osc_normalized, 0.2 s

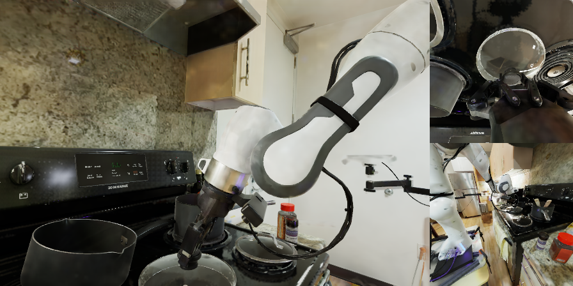R 604 107 61, 37 7 -93, -17 98 0, 52. Camera 349 513 295, 45 -89 2, -89 -45 5

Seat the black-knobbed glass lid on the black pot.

[-0.049, 0.005, 0.181, 0.008, 0.003, 0.004, 0.74]
